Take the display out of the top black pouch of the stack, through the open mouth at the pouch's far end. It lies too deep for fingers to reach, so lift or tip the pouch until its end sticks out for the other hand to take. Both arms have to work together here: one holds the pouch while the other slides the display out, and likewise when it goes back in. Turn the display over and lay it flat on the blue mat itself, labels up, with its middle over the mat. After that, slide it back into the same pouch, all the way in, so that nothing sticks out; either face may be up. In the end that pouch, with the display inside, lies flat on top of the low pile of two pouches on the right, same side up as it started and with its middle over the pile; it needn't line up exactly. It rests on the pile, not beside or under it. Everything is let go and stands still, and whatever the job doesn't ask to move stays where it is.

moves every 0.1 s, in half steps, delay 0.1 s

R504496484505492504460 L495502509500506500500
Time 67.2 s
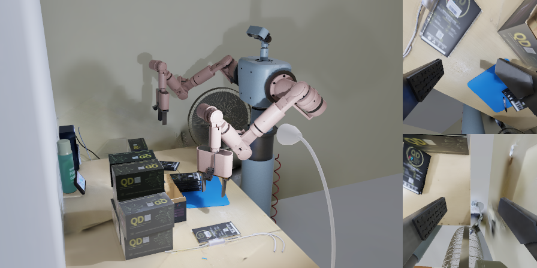C520 R440678786496600500465499594082e470643827 L511692592499600502413498549082e544658627

R508496471512484508460 L490504516500508500500
R516482438522468521479 L474506537500520500485
R519470411529454532490e472448424 L463508555498530499484
R518462392531446539495e473434410 L457510565498534499481
R515458386533442544500 L454510569500536500485
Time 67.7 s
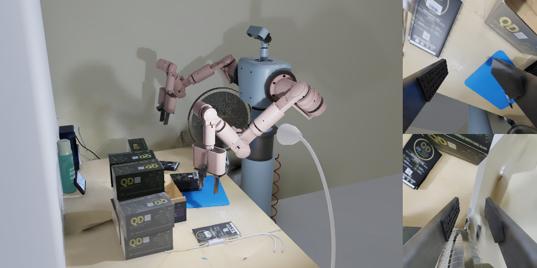C520 R444672768472595516440470574038e466635811 L503692603500600501425499566060e543658632

R515466380529440549500 L452510570500538500481e499502508
R514470378527440550500e503442397 L452510570500538500485e499502497
R515482376526440552500e507440405 L453512570498538499481
R511488374525438554500 L454510569498536499485
R510502378523436553500 L453510570500538500481e489488496
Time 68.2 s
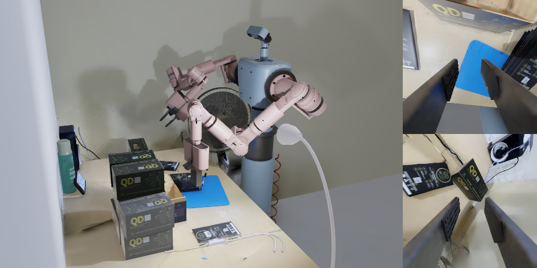C520 R447665736425565507437426523038e466622786 L490695622500600500453500588030e541656635

R509512380522438550500 L454510569500538500485e487486489
R509520399519446543500e518488455 L454510562498536499485
R506524417512452536500e513492471 L458510559498534499489
R502518454507472522500 L470506542500524500491
R500512481505488510500 L481504523500514500495
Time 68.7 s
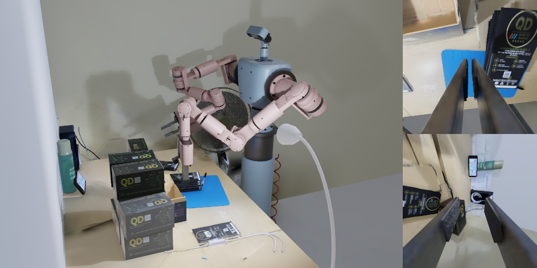C520 R449669714410538477464407489038e470620775 L480697638500600500482500598003e538652636

R500506494 L490502509e493494478
R498504499 Le497498478
R497504501 L502502494
R499504502 L502502494
R499504504 L501502496
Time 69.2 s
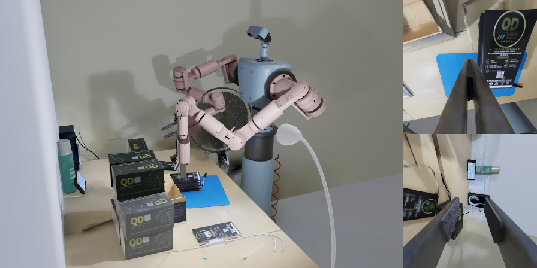C520 R449669712410535474468406487038e471620774 L478697641500600500487500599000e537650634

R499504502 L501504496
R499504502
hold
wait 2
R499508485502490505500 L499510502
R497514471504480512500 L498518506
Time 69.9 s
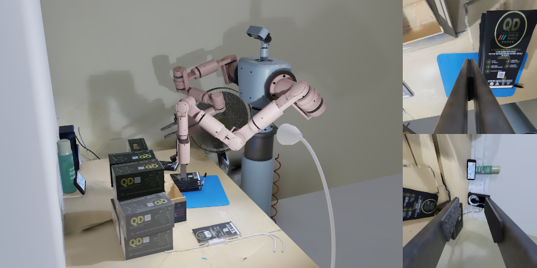C520 R449670711410534473469406486038e470620774 L478697640500600500487500599000e537651633

R494532445508458524500 L497534509
R494548421513438534500 L495548513e508512471
R495562420514428533500 L498542516e504508465
R496570422514422526500e469488563 L500530511
R512572436511418510500e463470574 L497516520
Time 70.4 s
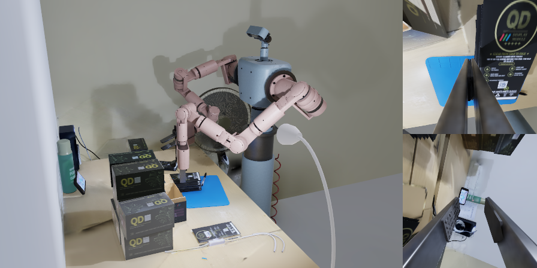C520 R449681693428518433503404471038e467618780 L477706644500600500487500599000e538653630

R526568452510418495500 L496506528
R549562471515420482500 L494500534e488484487
R569554484516424472500 L495500537e486480480
R564550493516442472500 L496500522
R555548494516454478500 L495500520500504500500
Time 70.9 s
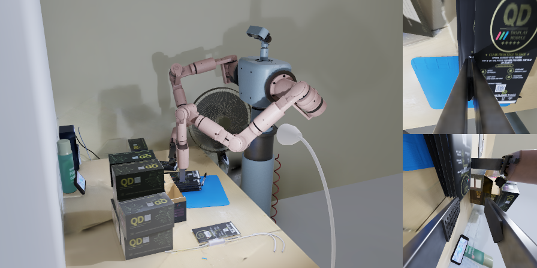C520 R463698682499532405505405468038e461611793 L476708651500600500486500599000e536651629

R534544476510476489495 L498498512
R519540460503488503495 L500498506e490484473
R513528458 Le489482464
R511520464 L498500493
R507510475e508522490 L499500496
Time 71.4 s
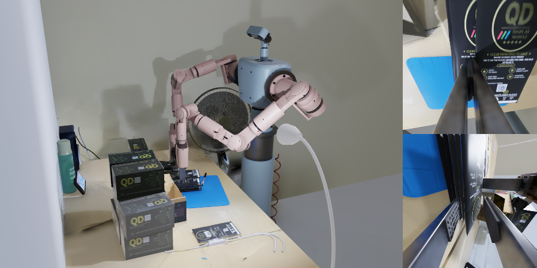C520 R468707674512536407505407465034e464616787 L475708653500600500488500599000e535648626

R505506485e504516499
R503502492 Le493486478
Le493486478
L498500495
hold
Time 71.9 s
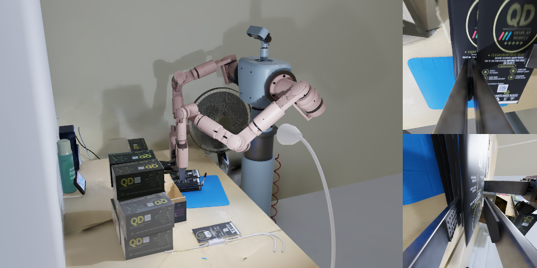C520 R469708672512536408505407464034e465618786 L476708653500600500488500599000e534647624

hold
hold
hold
hold
hold
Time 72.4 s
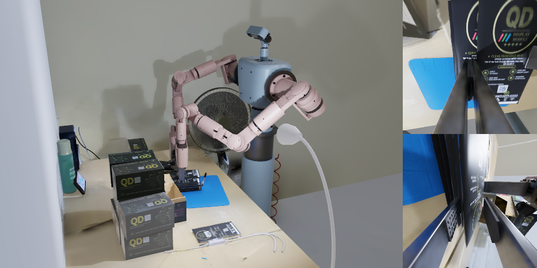C520 R469708672512536408505407464034e465618786 L475708653500600500488500599000e534647623

hold
R500498500 L501494496
R498494499 L501490490
R499488497500500500485 L502482482
R501482496500500500485 L503474474e494480464
R501480496498500499484 L506472472500500500514e494478457
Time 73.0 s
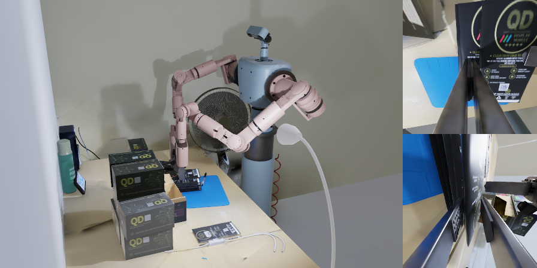C520 R469707672512536408505407464023e464618786 L476705651500600500488500599000e534646621

R499478496498500499487 L508474473498504499506
R499474497497500501486 L512480483498508499500
R499472497496500501489 L515482488500510500500
R492460497487498519491 L516484491500510500510
R491448497481496540491e490502533 L518486492500510500511
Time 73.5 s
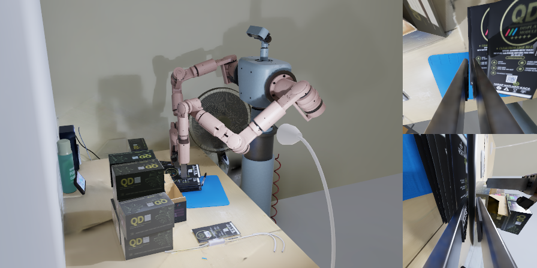C520 R469699671511532406513406469010e463614788 L479699646500600500494500600010e534643614

R480436495477496564491 L518486492500512500510e505496474
R472426494475494587491 L518486492500512500506e503494474
R467428492479494594491 L519484490500510500507
R465434490483496600491 L518484492500510500506
R464450487488498600491 L518486492500512500508
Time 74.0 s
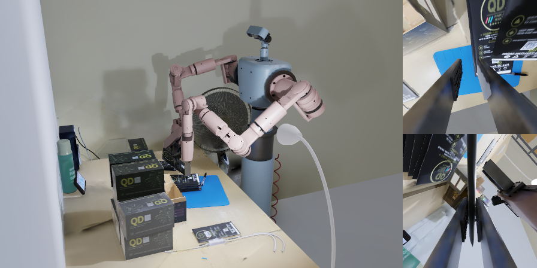C520 R462682669498516401583445489010e462613792 L484695644500600500505500600024e535643609

R464464487491498601491 L518486492500512500506
R466480488495498602491 L518484492500510500508
R467490486498500601491 L518486492500510500506
R467494486501500603491 L511488500500508500505
R471498487505500604491 L504492508500506500500
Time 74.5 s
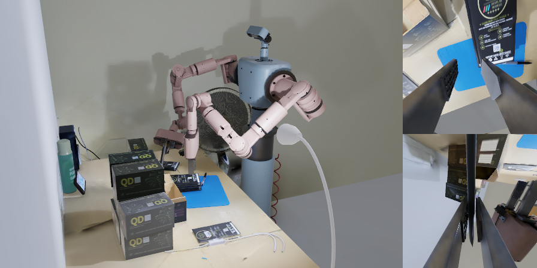C520 R453676666490506401595531492010e463613788 L488691642500600500514500599037e536643606

R472498488507500605491 L493494521
R474500489508500603491 L485498529
R478500490510500601491 L479500529
R480500491512500602491 L473500527
R488496492513500600491e503504497 L465502521
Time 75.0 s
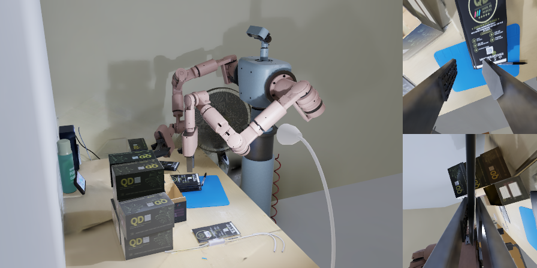C520 R446675663486502401523597499010e465614782 L485691647501600500516500599039e533640610

R494492494513500600491e499502502 L456506516
R504480495513500583491 L454506511
R512470496511500570491 L454504509
R514472497505500544491 L468504506
R510478497503500520491 L482502504
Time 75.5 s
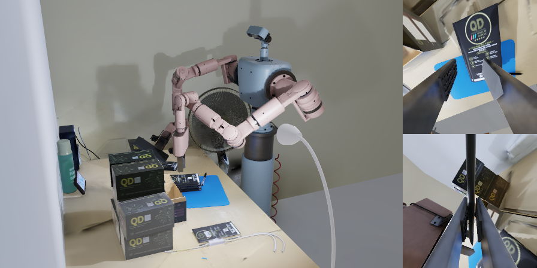C520 R446671661485501401443582509010e465612780 L474692651501600500516500599039e529634616

R503492499502500505491e494500517 L493500502
R498500499499500496491e494514521
R483520505494500475491
R479538505493500459491
R479552505492500450491
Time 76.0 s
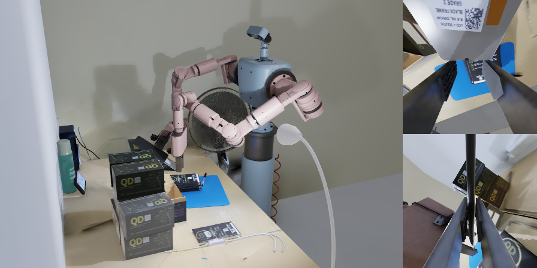C520 R444672662485502401452587509010e465614782 L473693651501600500516500599039e528633617

R480562503489500441491
R489560502492500446491
R497554501492500457492
R499532502496500475492e513542505 L500500500500500500540
R499516502499500491492 L500500500500500500540
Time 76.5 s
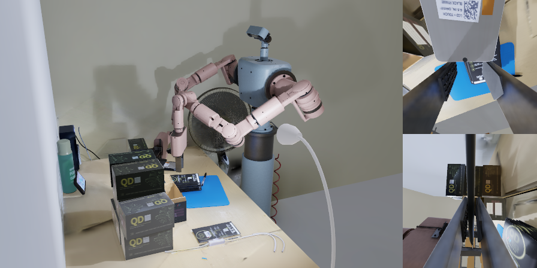C520 R442687662486501401498600501010e469628782 L473693651501600500516500599065e528633617

R497504501 L500500500500500500515
hold
hold
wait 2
L499496497500502500500
L497494497500504500500
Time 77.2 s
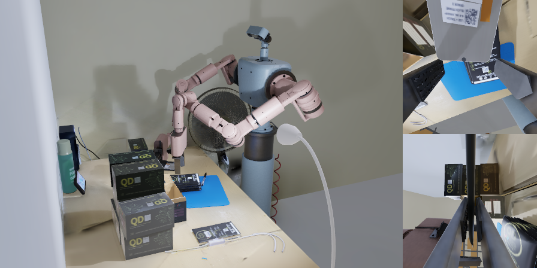C520 R441688662486501401499600501010e470631783 L473692651501600500517500599079e528633617

L489488494500506500500
L483484494500508500500
L473486499
L466490505499502502500
L471494504
